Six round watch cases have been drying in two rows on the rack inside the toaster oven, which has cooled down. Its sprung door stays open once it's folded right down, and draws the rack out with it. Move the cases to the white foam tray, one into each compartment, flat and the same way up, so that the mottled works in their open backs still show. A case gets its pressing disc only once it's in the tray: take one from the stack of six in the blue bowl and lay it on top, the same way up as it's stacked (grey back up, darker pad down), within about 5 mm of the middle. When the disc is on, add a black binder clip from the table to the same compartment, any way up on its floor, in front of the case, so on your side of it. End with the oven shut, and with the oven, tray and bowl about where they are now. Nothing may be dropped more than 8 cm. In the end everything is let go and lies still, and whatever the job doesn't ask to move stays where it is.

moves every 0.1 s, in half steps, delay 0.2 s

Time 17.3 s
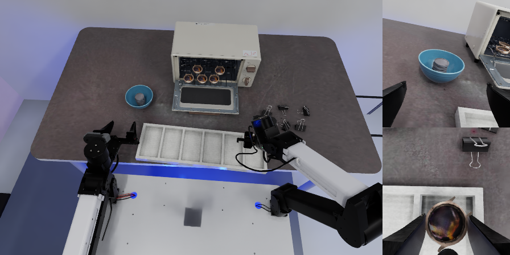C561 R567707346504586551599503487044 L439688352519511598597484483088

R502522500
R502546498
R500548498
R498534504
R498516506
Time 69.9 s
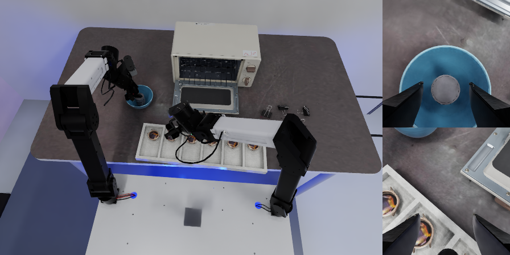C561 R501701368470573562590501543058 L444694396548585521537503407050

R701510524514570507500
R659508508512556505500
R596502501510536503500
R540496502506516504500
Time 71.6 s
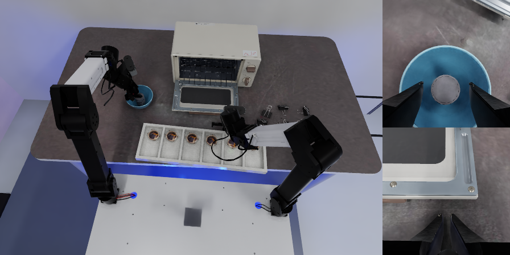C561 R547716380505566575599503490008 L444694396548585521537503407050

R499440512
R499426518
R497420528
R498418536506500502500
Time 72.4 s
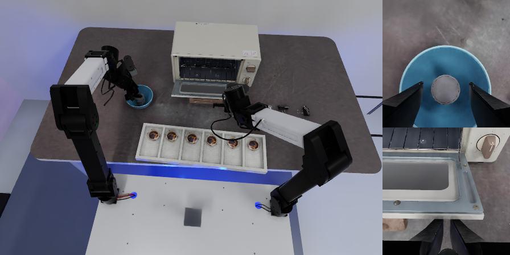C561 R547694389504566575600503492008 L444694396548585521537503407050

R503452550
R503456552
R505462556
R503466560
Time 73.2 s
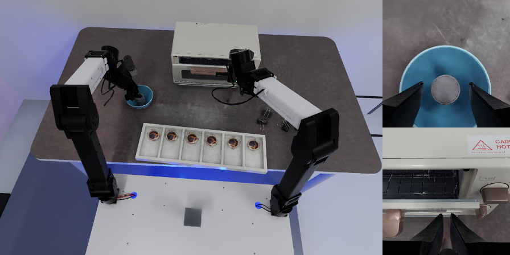C561 R548677410505565576599504491008 L444694396548585521537503407050

R498500530
R497500528
R498500494
R496498460
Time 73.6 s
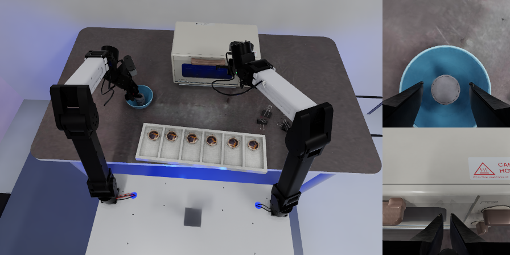C561 R548676416505565576600504491008 L444694396548585521537503407050

R493482444498498500540
R493466448500498500540
R498454456500500500536
R498452460498500498516
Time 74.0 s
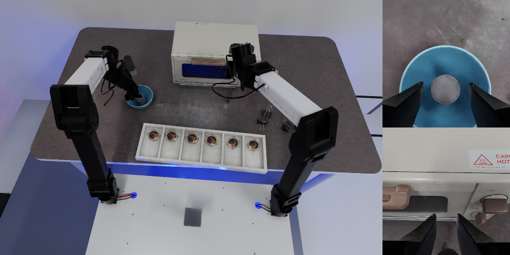C561 R548672408503566575600504493042 L444694396548585521537503407050

R499470476498500498506
R501490490
R502504498
R500504498
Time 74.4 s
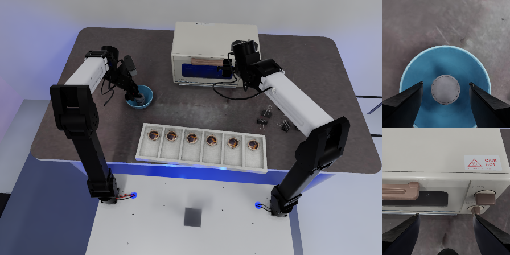C561 R547665403503566575600503493058 L444694396548585521537503407050

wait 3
R508508504496500498500
R531522510488500491500
R561540517475498483500
R593558517461494480500
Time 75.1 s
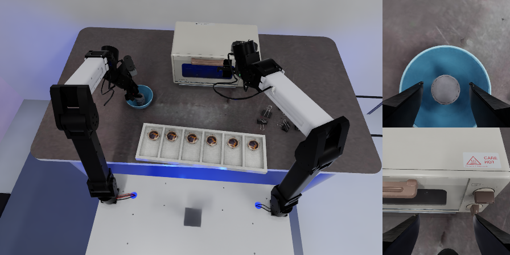C561 R550667403506568573600501492058 L444694396548585521537503407050

R617572510449492481500
R632580495441490483500
R637584479435486491500
R636578461434486501500
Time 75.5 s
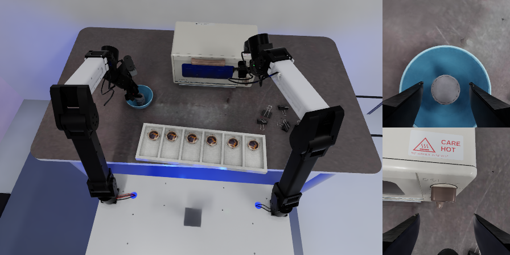C561 R573679406515584551599486494058 L444694396548585521537503407050

R628570447438488511500
R611558438445488517500
R585544440455490520500
R557530449467492522500
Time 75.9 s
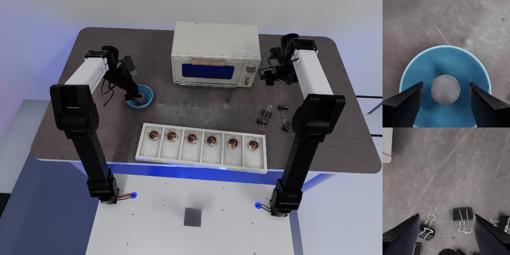C561 R600692398511598517599488503058 L444694396548585521537503407050

R528516465479494517500
R505508482491494510500
R492504492496496506500
R490502497498498506500
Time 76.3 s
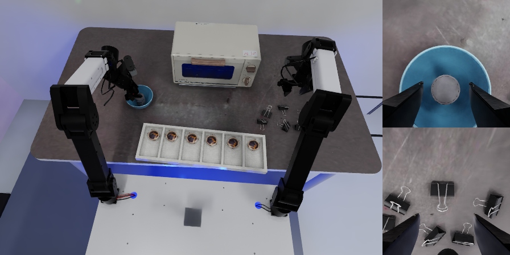C561 R609695391503600502600497506058 L444694396548585521537503407050

R492500498
R492500498
R492502498
R494502498
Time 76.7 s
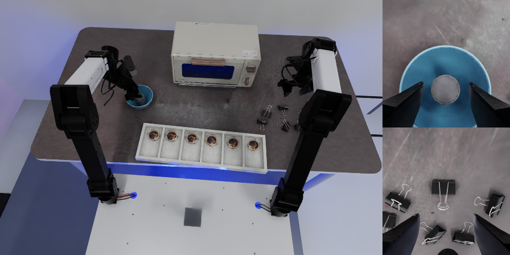C561 R608695391502600502600498506058 L444694396548585521537503407050

R496502498
hold
hold
hold
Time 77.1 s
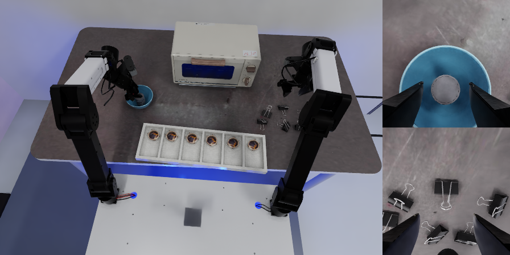C561 R608695391501600502600499507058 L444694396548585521537503407050

L498518500
L494534500
L496540502
L502534506
L504518506502500500475
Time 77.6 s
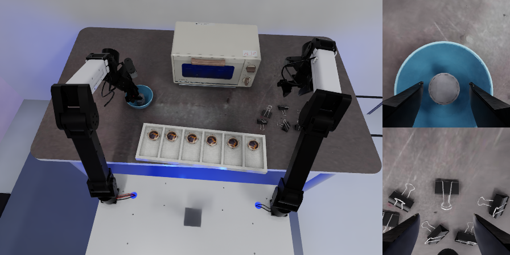C561 R608696390500600501600499507058 L443698396548585521537502407050

L502508502500502500475
L500502500500500500487
L500502500500500500489
L500502500500500500489
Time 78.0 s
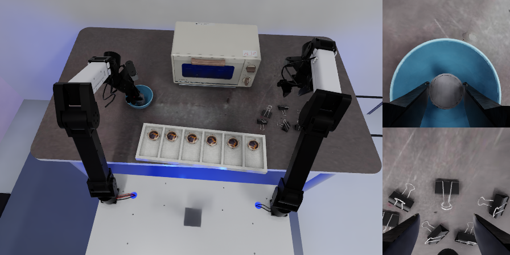C561 R608696390500600501600499507058 L444700397548585521536502407037

L500502498500500500489
L500472498
L502444498
L502452498
L502480496
L500500494
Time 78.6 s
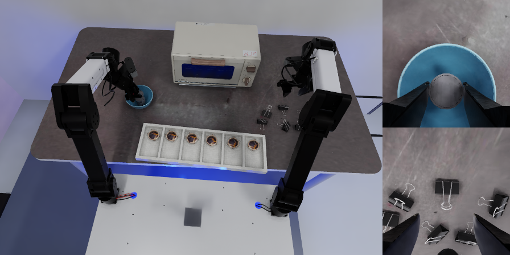C561 R608696390500600501600499507058 L444694397548585522536504407037

L500500498
hold
L508500500
L526500503498500502490
L556502505496502502490
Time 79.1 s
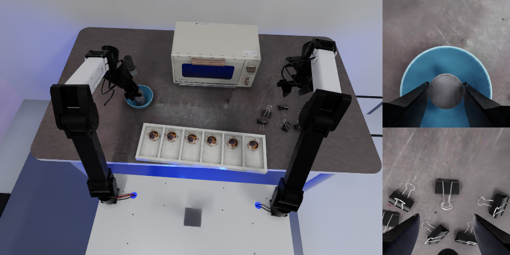C561 R608696390500600501600499507058 L444694397548585521536503407037

L586504506496502504490
L610506500496500506490
L634504497496500508490
L653504486498498508490
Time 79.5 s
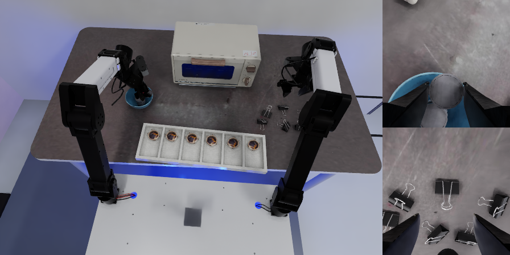C561 R608696390500600501600499507058 L460694396547587517532501405037

L667506472498496506490
L678504455500496504490
L681502439502494502490
L684500419504494500490
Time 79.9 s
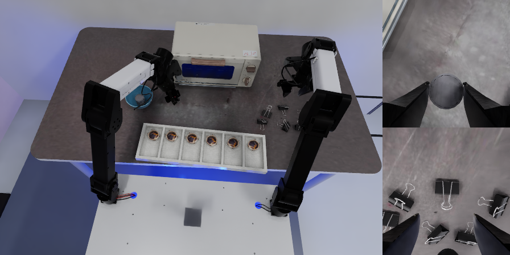C561 R608696390500600501600499507058 L492695390543589514529501404037

L677498403504494498490
L665498392504492496490
L646498386504492494490
L626496385504492492490
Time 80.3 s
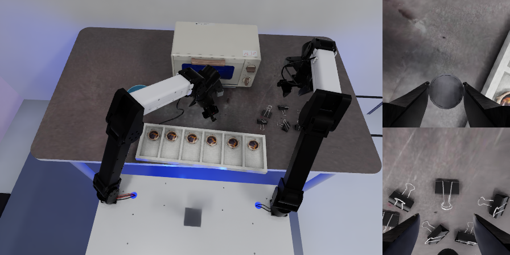C561 R608696390500600501600499507058 L527696370543589515527503404037

L607496392503492490490
L584494410503492490490
L561494435504492492490
L536496466502492494490
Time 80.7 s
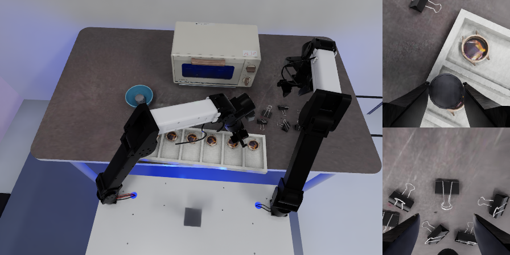C561 R608696390500600501600499507058 L549696346547587515527502404037

L518498493502492496490
L506498510504494498490
L505496512504496498490
L505496512
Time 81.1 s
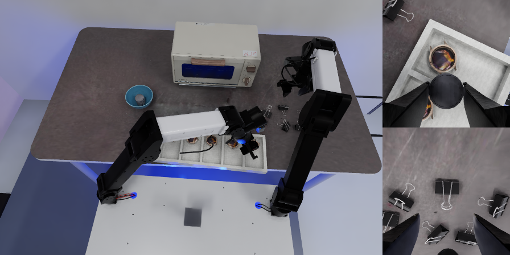C561 R608696390500600501600499507058 L552696340548586516529501404037

L505496510
L505498510
L504498508
L502498504
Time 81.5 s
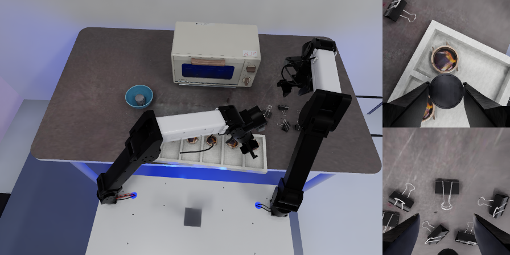C561 R608696390500600501600500507058 L553695341549586517529502404037

hold
hold
hold
L524512509
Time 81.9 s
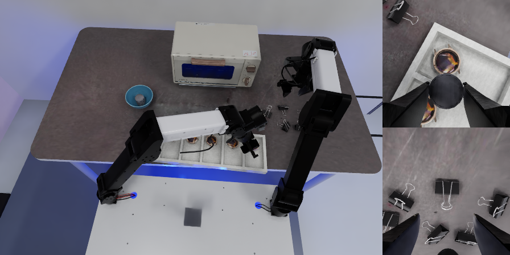C561 R608696390500600501600500507058 L553695341549585518530502405037

L549522518
L545542518
L533552512
L516548505
L506540502
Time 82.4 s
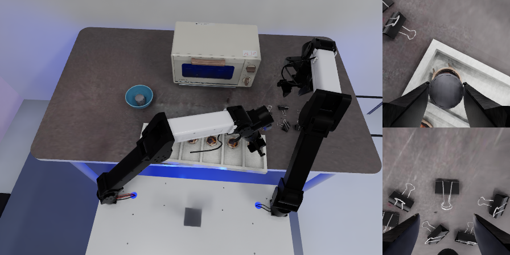C561 R608696390500600501600500507058 L562702345549585518530502405037

L502520500
L500512500
L498506498500500500514
L498506498500500502513
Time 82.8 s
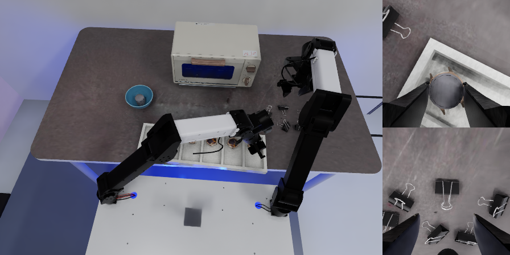C561 R608696390500600501600500507058 L563706345549585518530502405037

L498478498500500502509
L498452498
L498436498
L496432496
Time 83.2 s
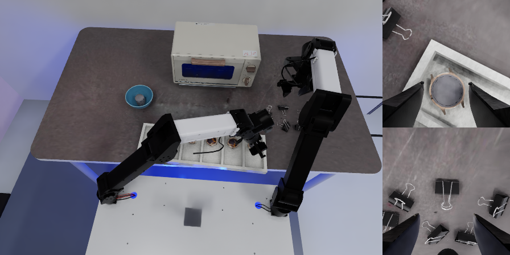C561 R608696390500600501600500507058 L563702345550585518530503405049

L494462496
L490498495
L492512494
L496508496
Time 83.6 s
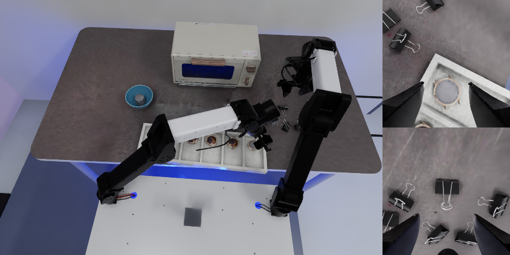C561 R608696390500600501600500507058 L563693345550585518530503405049

L496508498
L498508496
L498506498
L498504498
hold
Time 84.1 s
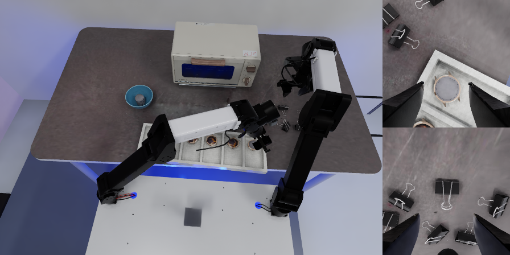C561 R608696390500600501600500507058 L563694345549585518530503405049

hold
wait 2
L493498512500496500500
L470498546500490502500
L435494591498478504500
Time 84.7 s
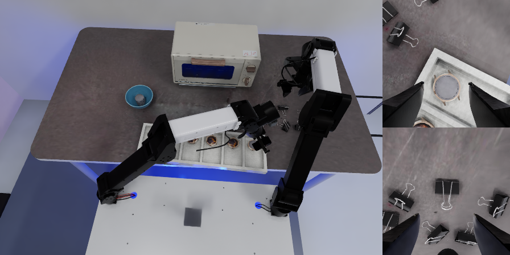C561 R608696390500600501600500507058 L562694345548586518530503405049

L395490635498466506500
L358490657496458508500
L324494659495452510500
L293496651491448510500
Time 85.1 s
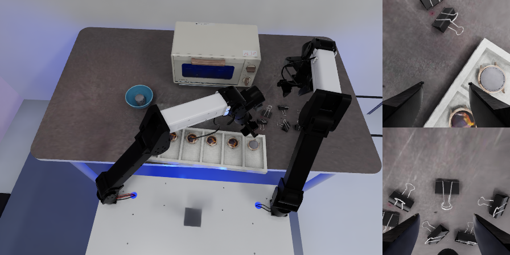C561 R608696390500600501600500507058 L544694367540588525548503413049

L270496634491444510500
L257498606488444509500
L257498572488444509500
L266500542488448507500
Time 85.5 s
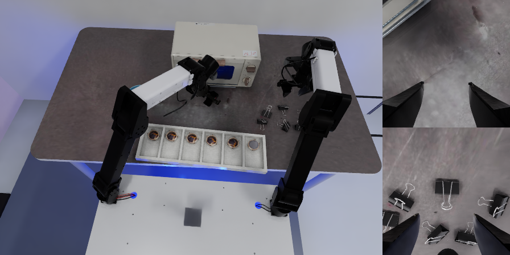C561 R608696390500600501600500507058 L501693393523592531577502436049

L288502515488452505500
L314502497488456503500
L351500486490464503500
L391500479492474500500
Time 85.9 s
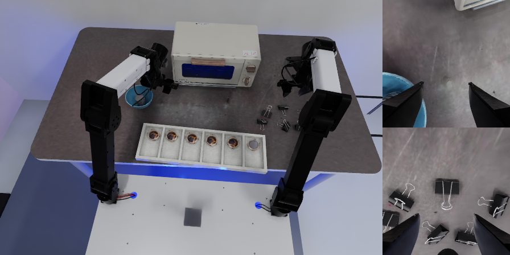C561 R608696390500600501600500507058 L460694398508595529594502466049

L437498483496484500500
L475496489498494500500
L496496496
L500496498
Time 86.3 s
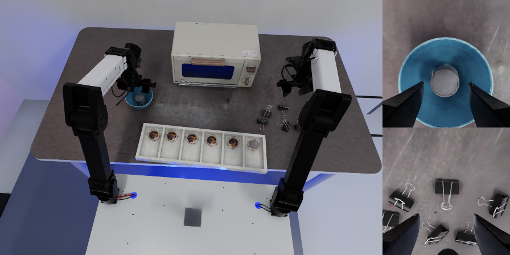C561 R608696390500600501600500507058 L445694395504596526598502479049

L500496498
L500496498
L500496498
hold
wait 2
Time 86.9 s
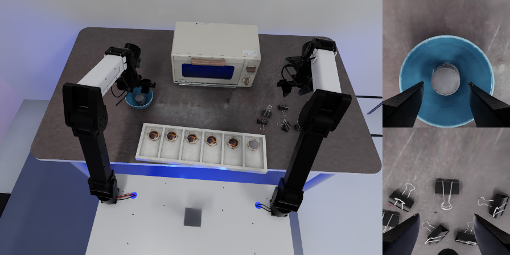C561 R608696390500600501600500507058 L445694395504597526598502479049

hold
L500518500
L500538498
L500544502
L500540508
L502524508502500498476
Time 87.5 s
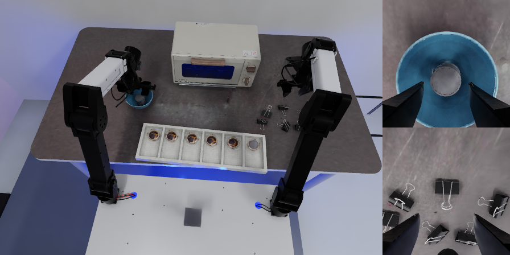C561 R608696390500600501600500507058 L445699394504597526598502479049

L502512504500500500476
L500506502500500500487
L500506500
L500506500
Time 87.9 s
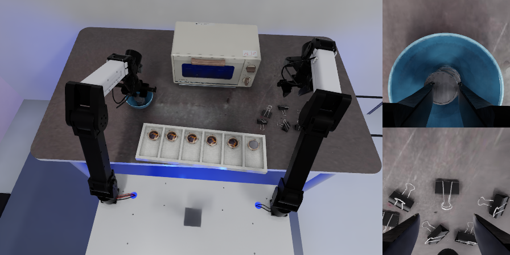C561 R608696390500600501600500507058 L445701395505596526598501479026

L500506500
L500506500
L500490500
L500474500
L498460498
L500452496
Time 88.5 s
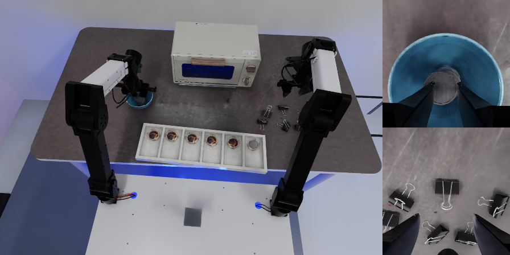C561 R608696390500600501600500507058 L445700395504596526598501479026

L500466494
L500482496
L500494496
L500494498
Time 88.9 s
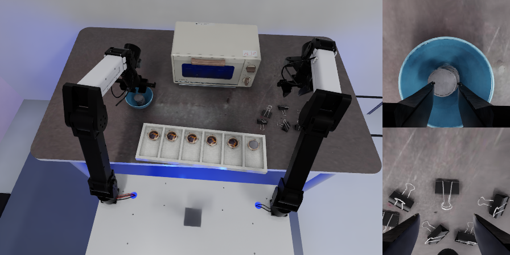C561 R608696390500600501600500507058 L445694395504596526598501479026

L500494498
L500494498
L500494500
L500496500
hold
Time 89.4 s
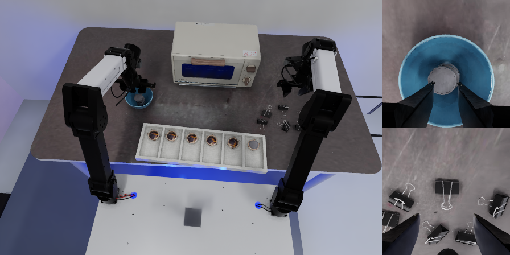C561 R608696390500600501600500507058 L445694395504597526598501479026

hold
hold
hold
L500500500500500500523
L500500500500500500523
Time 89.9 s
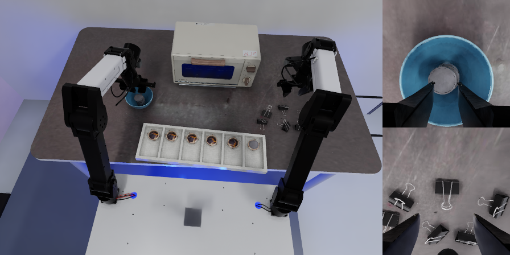C561 R608696390500600501600500507058 L445694395504596526598501479026

L500500500500500500513
hold
hold
hold
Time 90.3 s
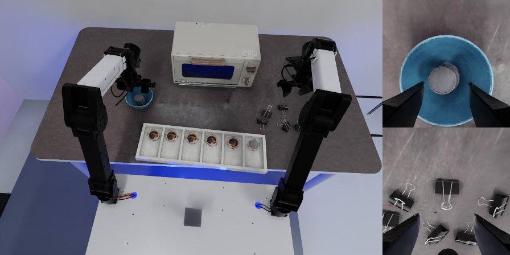C561 R608696390500600501600500507058 L445694395504596526598501479048

hold
L496518500
L492538500
L492544504
L496540508
L498526508502502500477
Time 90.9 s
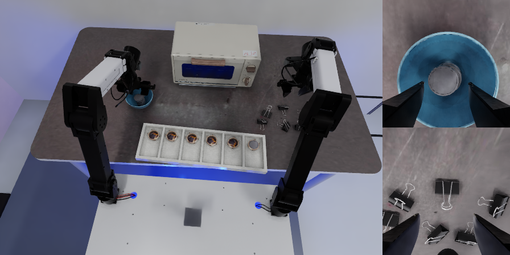C561 R608696390500600501600500507058 L444698394504597526598501479048

L498514504500502500477
L498506504500502500487
L498506502
L496506502
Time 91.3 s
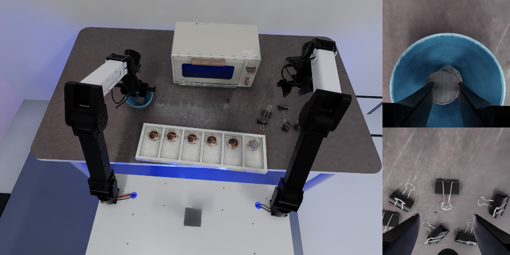C561 R608696390500600501600500507058 L444701395505596527598501479026

L496506500
L496504500
L500488500
L502474498
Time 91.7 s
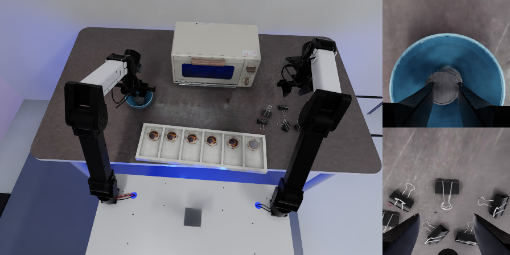C561 R608696390500600501600500507058 L444701395505596526598501478026

L504460496
L508452494
L508466494
L506484494
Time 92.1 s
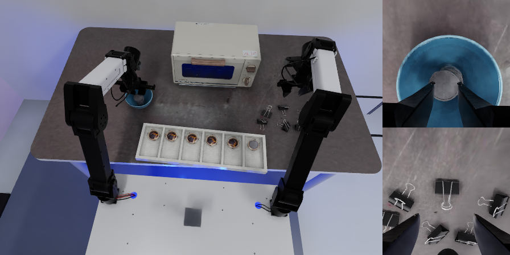C561 R608696390500600501600500507058 L444696396504596526598502478026

L506494496
L506494498
L504494498
L504494498
